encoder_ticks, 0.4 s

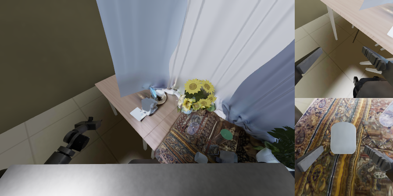R joints 71 -76 90 94 51 -58 104, 208 -420 74, 33 51 -79, 87 -50 5, 78. L joints -79 -91 106 -97 22 43 -26, 493 425 113, 72 0 -70, 2 -100 2, 78. Torso joints 64. Base. Camera 81 1 870, 66 -1 -75, -1 -100 0
2860,1187,3072,3114,2628,1394,3235,78,1153,1008,3258,949,2293,2534,1754,78,64,0,0,2048

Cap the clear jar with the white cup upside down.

2905,1145,3050,3026,2612,1434,3207,78,1153,1008,3258,949,2293,2534,1754,77,64,0,0,2048
